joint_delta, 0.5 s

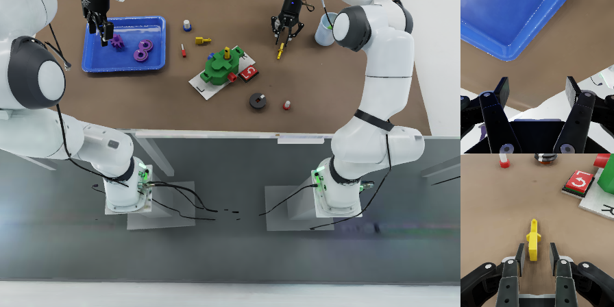R joints 0 52 15 -67 14 73 -149, 520 -202 29, -75 21 -62, 28 96 -1, 35. L joints -19 -16 9 -129 19 96 37, 393 462 193, -28 31 -91, -74 -67 0, 68. Camera -281 14 1001, 31 -1 -95, 1 -100 1

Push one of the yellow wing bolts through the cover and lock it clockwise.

R493477500465501515494501 L500499500497500500500499
